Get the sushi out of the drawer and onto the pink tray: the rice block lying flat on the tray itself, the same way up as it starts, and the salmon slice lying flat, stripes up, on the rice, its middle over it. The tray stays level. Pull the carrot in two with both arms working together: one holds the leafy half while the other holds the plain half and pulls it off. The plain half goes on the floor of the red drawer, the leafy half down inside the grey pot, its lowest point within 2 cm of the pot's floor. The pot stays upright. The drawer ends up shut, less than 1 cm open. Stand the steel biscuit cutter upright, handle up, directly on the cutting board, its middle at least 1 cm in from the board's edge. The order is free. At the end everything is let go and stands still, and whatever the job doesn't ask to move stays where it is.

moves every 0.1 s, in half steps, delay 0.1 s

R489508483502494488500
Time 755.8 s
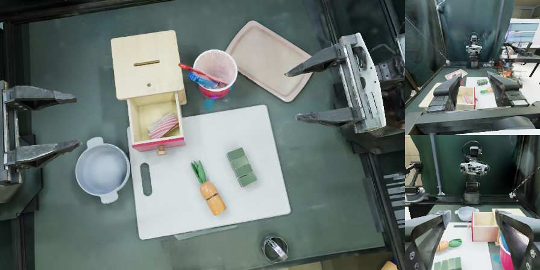C578 R535607288401501484516500401063 L455603277598497520520493402063

R478514467505490479500
R466514446507484469500
R461512435508480465500
R463514430509480463500
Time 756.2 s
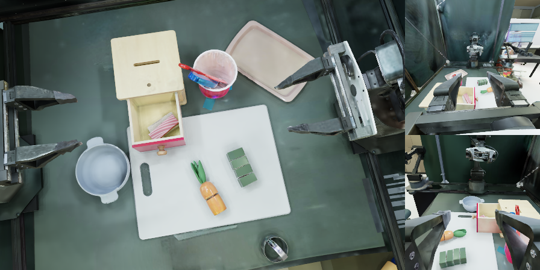C578 R531612281405521477524500403063 L455603277598497520520493402063

R466516428511480464500
R470516428509482463500
R476518426509484463500
R481516429501490462475
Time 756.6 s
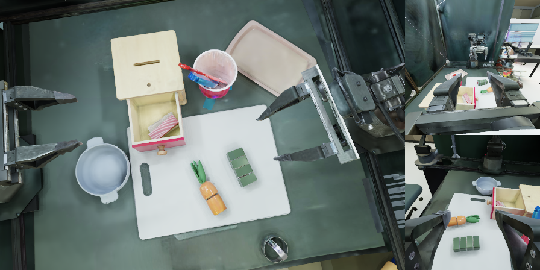C578 R526619269417546469534498406063 L455603277598497520520493402063

R486514431494496464475
R492510440485506465486
R494506445482510466500
R497506448482512466500
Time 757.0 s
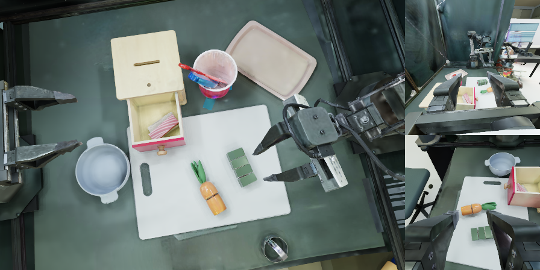C578 R525625259430564468529484406038 L455603277598497520520493402063

R497504448482514466500
R502504446482516466500
R505504444484518467500
R506504447488520468500
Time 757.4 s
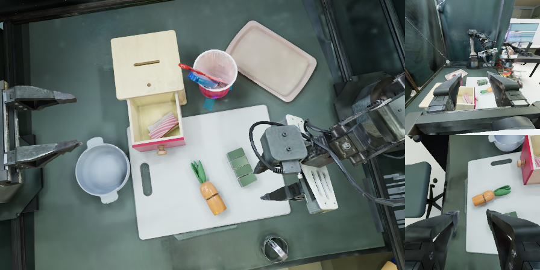C578 R525629251443576469512470405038 L455603277598497520520493402063

R509506446488520468500
R511506446490520469500
R510504448492522469500
R512504447494524470500
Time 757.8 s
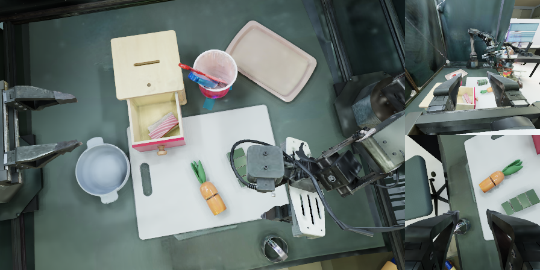C578 R528634243457586472489465407038 L455603277598497520520493402063

R514506448496524471500
R518506449499524472500
R519506452501526473500
R521504452503528473500
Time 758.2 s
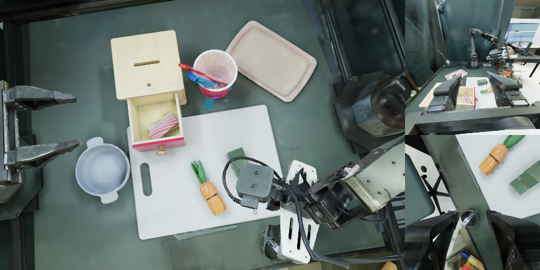C578 R531639235472594479465470411038 L455603277598497520520493402063

R521504452503528473500
R525504454506528477500
R525504454508530477500
R529504455512530479500
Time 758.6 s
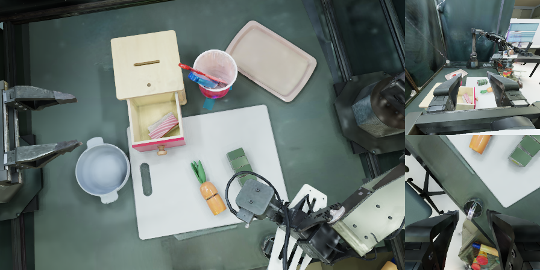C578 R536644229487598489443483420038 L455603277598497520520493402063

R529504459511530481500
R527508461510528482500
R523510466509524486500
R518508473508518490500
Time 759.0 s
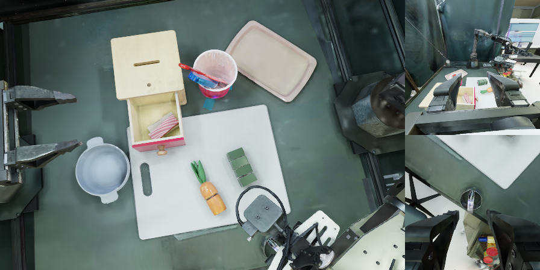C578 R541649223499600499427499432038 L455603277598497520520493402063

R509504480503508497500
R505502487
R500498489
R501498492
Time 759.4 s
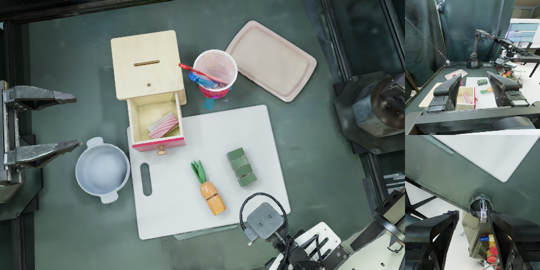C578 R542653221502600502424503435038 L455603277598497520520493402063

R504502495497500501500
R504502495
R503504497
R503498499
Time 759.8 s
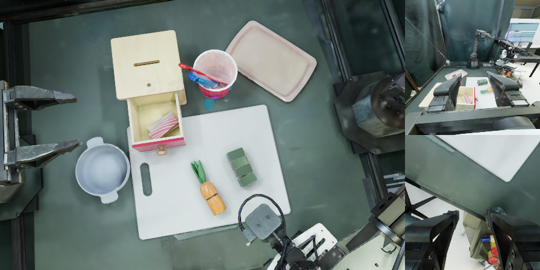C578 R542656220503600501424503435038 L455603277598497520520493402063

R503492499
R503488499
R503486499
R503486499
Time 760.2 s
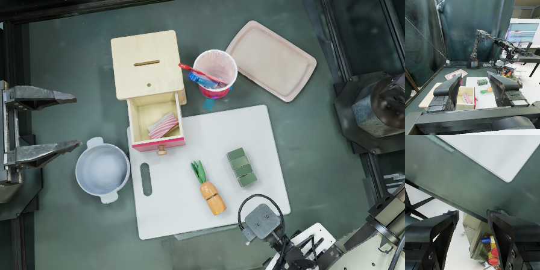C578 R542656220503600501424503435038 L455603277598497520520493402063

R501486496
R503488497
R501488498
R500488500
R500488500
R500488500
R498488499
R498488499
R498490499
R498488499
R498488499
R498488499
R498488499
R498488499
R500492500
R500496500
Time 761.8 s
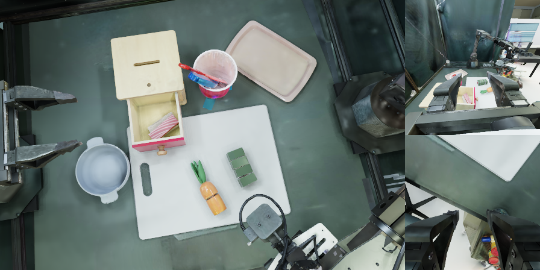C578 R542655220502600501424502435038 L455603277598497520520493402063

R500498500
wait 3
R527496497499502502500
R554494496499504502500
R577492493500506500500
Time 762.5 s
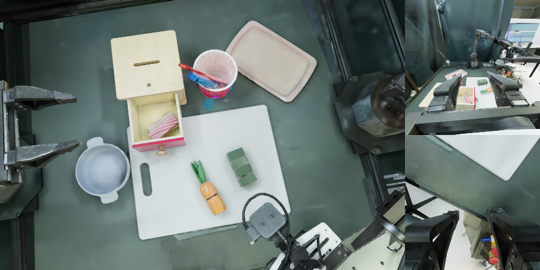C578 R546654220501600500423501437038 L455603277598497520520493402063

R583492493
R556496499
R558498499501504498505
R566498498501508498505
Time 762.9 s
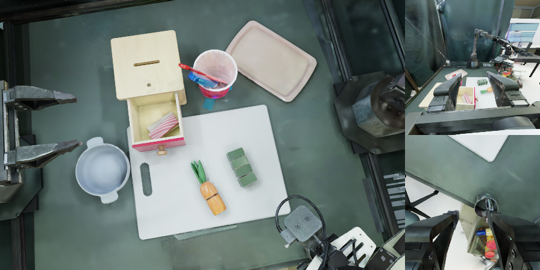C578 R557653220501600501421501439040 L455603277598497520520493402063

R554500498
R543514498
R531528503
R523540502
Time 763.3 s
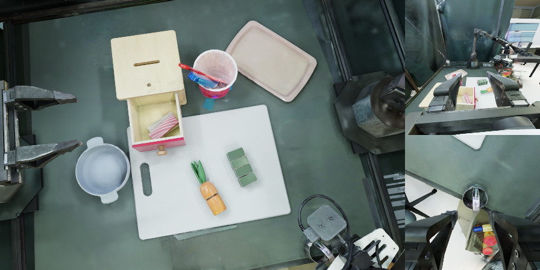C578 R566654219501600500420501440043 L455603277598497520520493402063

R513546500
R504550501503502499494
R503556503503502499494
R503542503504502499488
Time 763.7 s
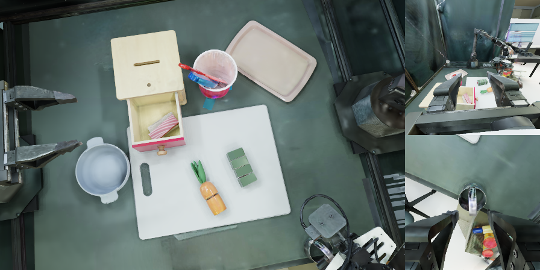C578 R567660219500600499419499441038 L455603277598497520520493402063

R503528503505500498488
R503518503505500498488
R504518506503500497488
R502514505503500497488
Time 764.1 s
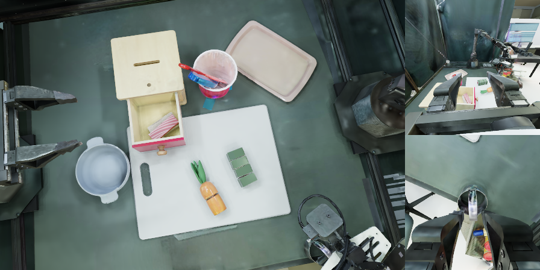C578 R567661219500600499419499441019 L455603277598497520520493402063

R503514503503500497489
R503514503503500497492
R501514503503500497493
R503514503503500497495
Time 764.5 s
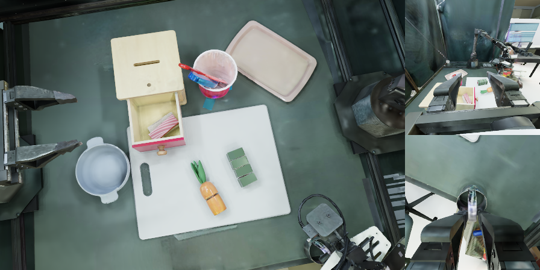C578 R567661219500600499419500441012 L455603277598497520520493402063

R502514505503500497495
R503514503503500497504
R502514505
R501512504
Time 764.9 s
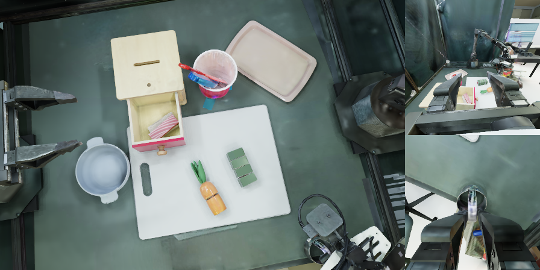C578 R567661219500600499419500441012 L455603277598497520520493402063

R502514505
R505514504
R502514505
R502514505
R502514505
R502490505
R502468505
R488450515503494499500
R474440520499486502500
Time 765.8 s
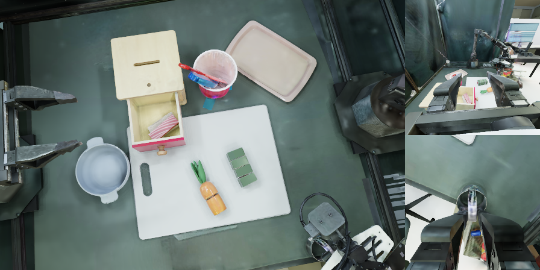C578 R568658220502600502421502439012 L455603277598497520520493402063

R453458536497480501500
R439476553497476501500
R445490548497482501500
R450498552500482500500
